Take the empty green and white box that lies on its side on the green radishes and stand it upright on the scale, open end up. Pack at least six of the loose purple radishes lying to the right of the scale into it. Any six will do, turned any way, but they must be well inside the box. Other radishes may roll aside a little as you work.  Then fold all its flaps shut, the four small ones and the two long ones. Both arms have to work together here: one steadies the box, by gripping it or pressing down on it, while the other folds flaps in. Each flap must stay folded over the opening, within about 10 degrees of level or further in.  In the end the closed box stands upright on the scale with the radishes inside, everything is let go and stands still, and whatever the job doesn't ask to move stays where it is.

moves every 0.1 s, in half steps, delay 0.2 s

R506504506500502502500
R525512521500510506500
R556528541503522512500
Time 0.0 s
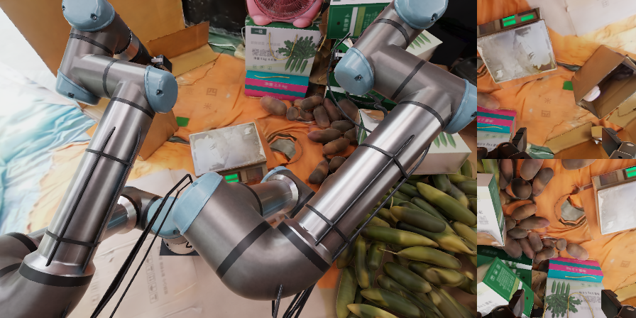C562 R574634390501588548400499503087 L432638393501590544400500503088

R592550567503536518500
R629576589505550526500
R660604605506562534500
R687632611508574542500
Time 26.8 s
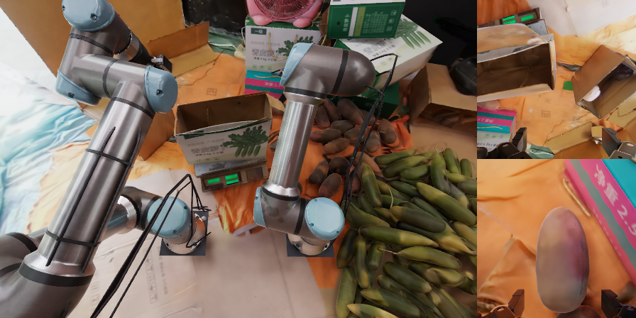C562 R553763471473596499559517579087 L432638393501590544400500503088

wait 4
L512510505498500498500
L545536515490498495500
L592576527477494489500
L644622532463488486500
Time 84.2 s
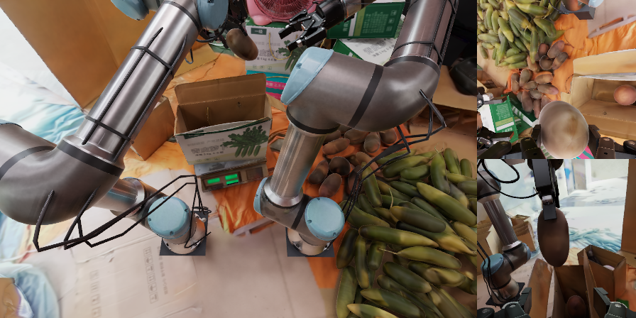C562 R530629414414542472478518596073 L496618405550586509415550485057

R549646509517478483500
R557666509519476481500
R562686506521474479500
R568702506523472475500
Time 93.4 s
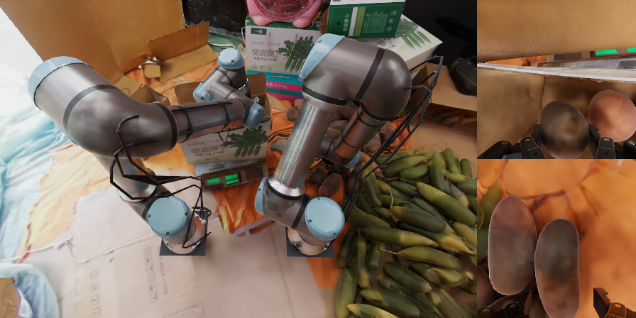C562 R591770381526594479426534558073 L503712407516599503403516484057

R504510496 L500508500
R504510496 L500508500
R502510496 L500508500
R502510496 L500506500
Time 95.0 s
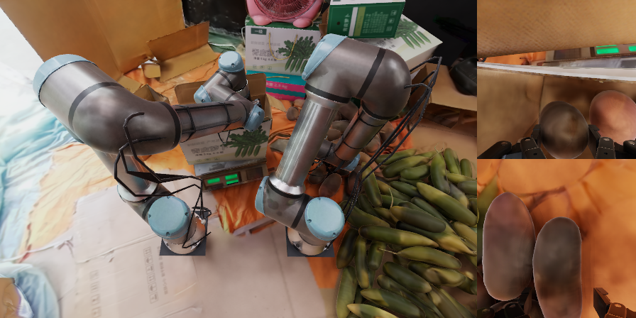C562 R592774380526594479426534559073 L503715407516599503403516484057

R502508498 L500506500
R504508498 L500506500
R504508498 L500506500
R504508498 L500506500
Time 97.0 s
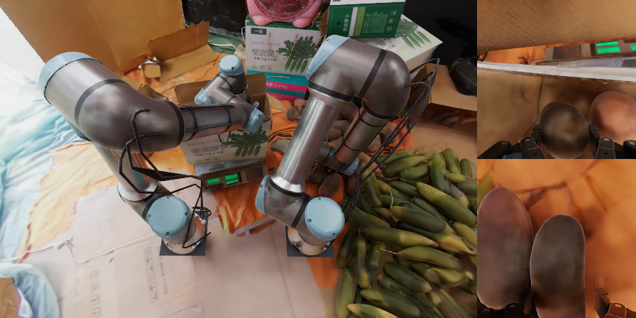C562 R593778379526594479426534559073 L503718407516599503403516484057

R504508498 L500508500
R504508498 L498508500
R504508498 L498506500
R502506498 L498506500
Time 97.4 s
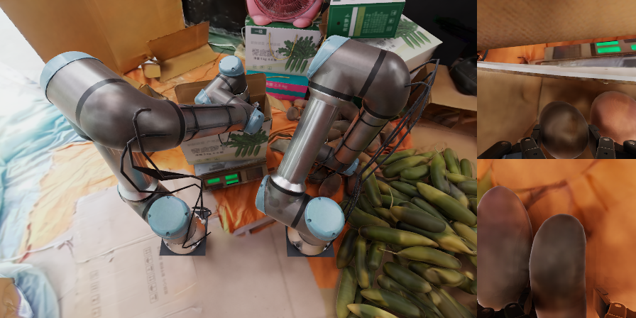C562 R593779379526594479426534559073 L503719407516599503403516484057

R502504498 L500506500
L500508500
L500508500
L500508500
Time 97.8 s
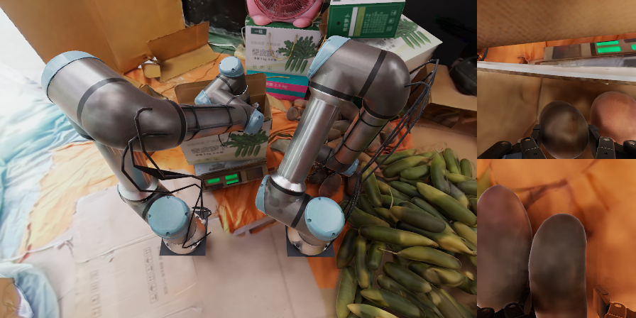C562 R594780378526594479426534559073 L503720407516599503403516484057

L500508500
L500510500
L500508500
L500508500
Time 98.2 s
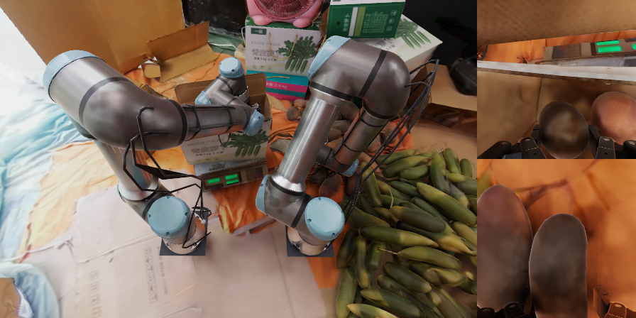C562 R594780378526594479426534559073 L503721407516599503403516484057

L500508500
L500508500
L500508500
L498508500
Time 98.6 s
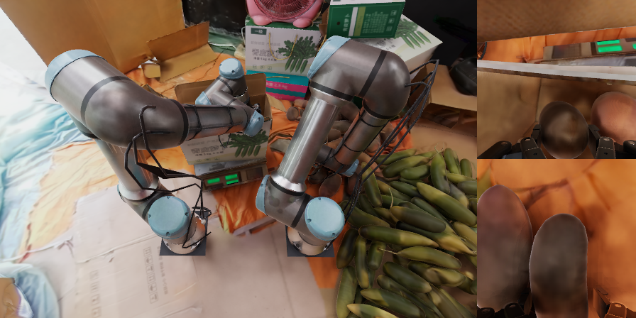C562 R594780378526594478426534559073 L503722407516599503403516484057

L498508500
L498510500
L500508500
L500508500
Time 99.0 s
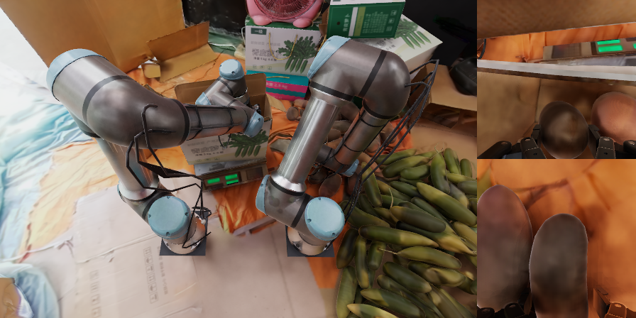C562 R594780378526594478426534559073 L503723407516599503403516484057

L500508500
L500508500
L500508500
L500508500
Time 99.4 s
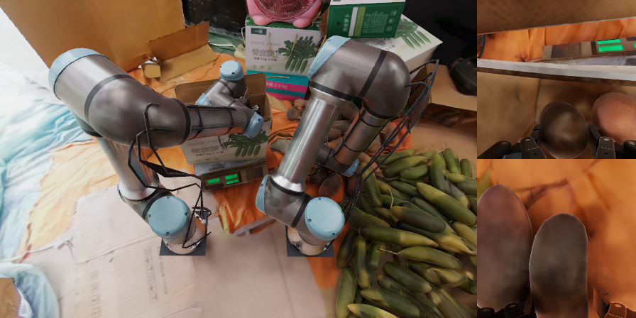C562 R594780378526594478426534559073 L503724407516599503403516484057

L500510500
L500510500
L500508500
L500506500
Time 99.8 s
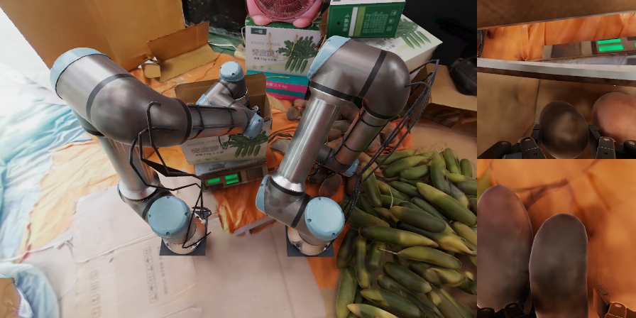C562 R594780378526594478426534559073 L503724407516599503403516484057

hold
hold
hold
hold
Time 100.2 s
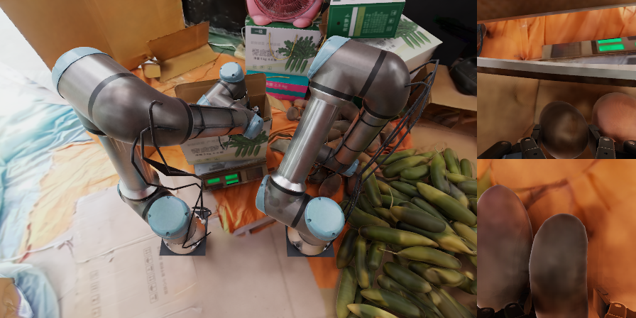C562 R594780378526594478426534559073 L503725408516599503403516484057

hold
R500500502500502500495
R500500502500502500495
R500500500500502500495
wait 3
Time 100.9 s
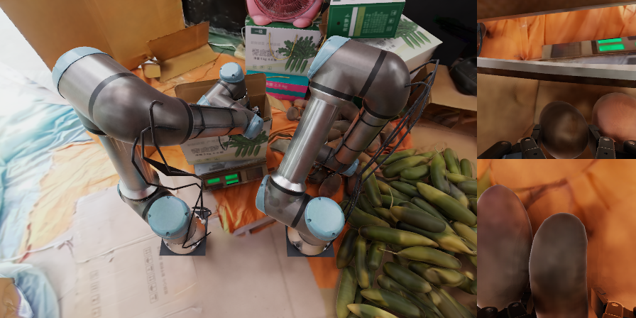C562 R594780378526594478427534559068 L503725407516599503403516484057

hold
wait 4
R500498500500500500460 L500498500500500500516
R498496502500500500460 L498498500500500500516
R498492502500500500460 L498496500500500500516
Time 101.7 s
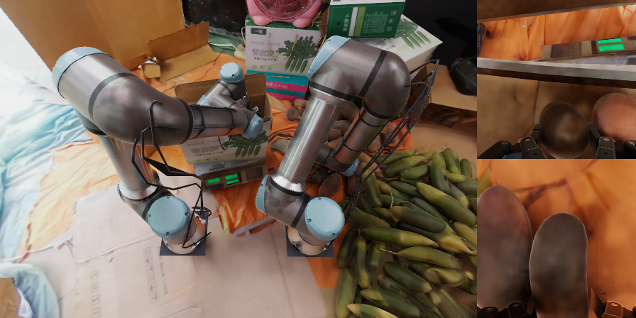C562 R594780378526594478427534559068 L503726407516599503403516484057

R498490502 L498496500500500500516
R498462502500500500460 L500478500500500500516
R498434502500500498460 L500462500
R494392504498502502460 L500436500
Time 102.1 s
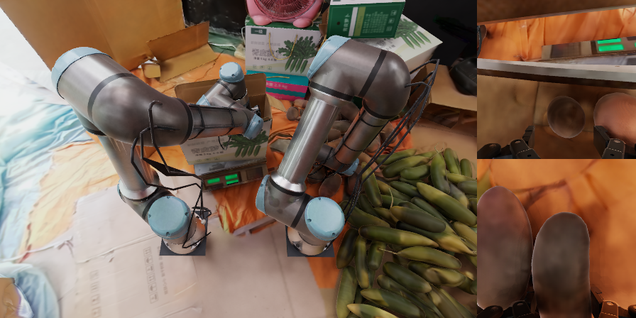C562 R593779379526594478427534559062 L503725407516599503403516484072

R490360505498502504490 L500416500
R473340514495510514490 L500402500
R457332522491518525490 L500394502
R440334532488526535490 L500392502
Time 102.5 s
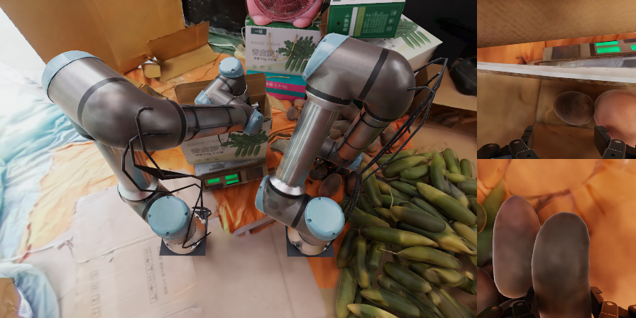C562 R593768379525594478427534560062 L503719407516599503403516484073

R426338538484532541490 L500394502
R418342543483536545490 L500394500
R412344545483538549490 L500396500
R411346547481540549490 L498396498500500498515
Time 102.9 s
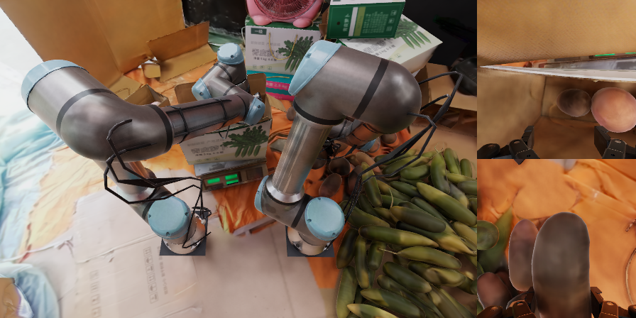C562 R586749383510595472429527565062 L503706407516599503403516484073

R411346547481540549490 L496396498500500496515
R411348547481540549490 L492396498502500494515
R411348549481540551490 L490396499502500492515
R411348549481540551490 L488396497501500490505
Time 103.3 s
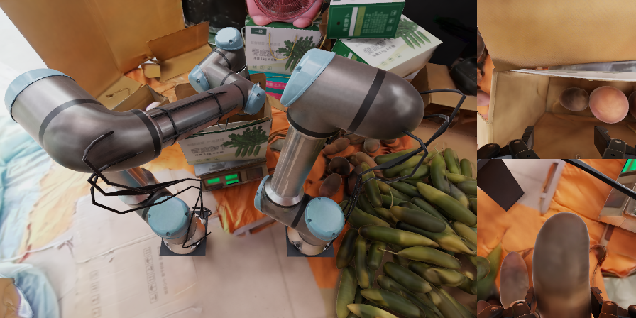C562 R576731388485592465436518574062 L503694407516599503403517484078

R409346551483540551490 L486394497501500488500
R403346550483540549490 L484392495503500486500
R424382538486530537490 L486416497503500488500
R418382537486530535490 L484414497503500486500
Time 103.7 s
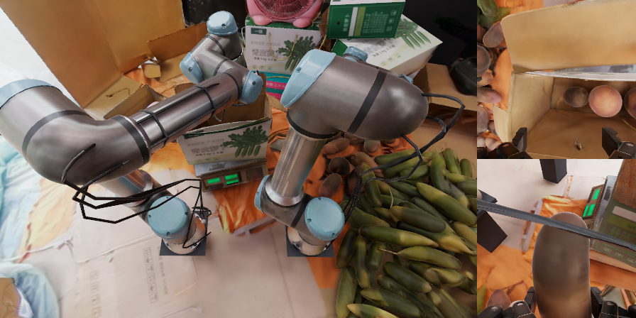C562 R564713394460584462445512583062 L502681407520598503403521484087

R408382533488526533490 L482410495503500484500
R392374532488526533490 L480400495503500482500
R375370529490524531490 L478392493503500482500
R401398520491518523490 L482414495503500486500
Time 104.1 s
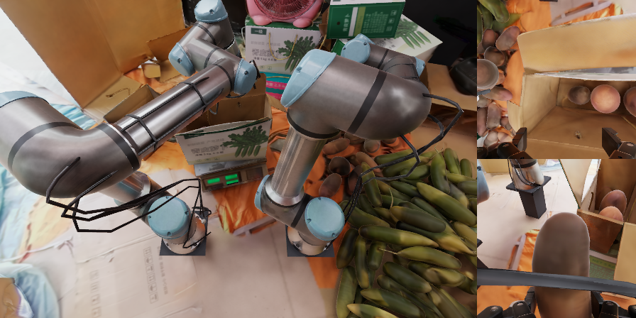C562 R554699399443574464455509589062 L500671406526596504405526484087

R393400516493514518490 L482412495503500486500
R387400515493512516490 L482410495503500484500
R371392513495512516490 L480400495503500482500
R359384514495512516490 L478392493503500480500
